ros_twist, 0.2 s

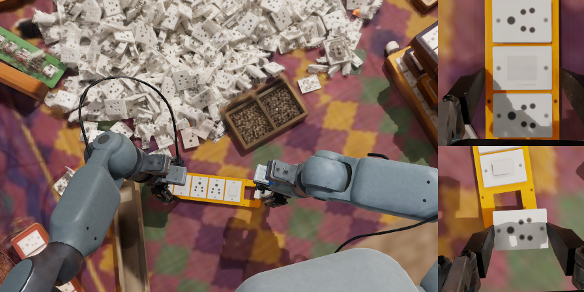R 312 -91 53, 15 31 -94, 90 -44 0, 53. L 377 109 15, -15 -40 -91, -93 36 0, 69. Camera 111 73 1441, 23 -6 -97, -24 -97 0

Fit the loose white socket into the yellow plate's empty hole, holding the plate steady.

right_twist: {linear: {x: 0.005, y: 0.022, z: -0.011}, angular: {x: 0.00, y: 0.00, z: 0.09}}
right_gripper: {position: 0.042}
left_twist: {linear: {x: 0.000, y: 0.000, z: 0.000}, angular: {x: 0.00, y: 0.00, z: 0.00}}
left_gripper: {position: 0.058}
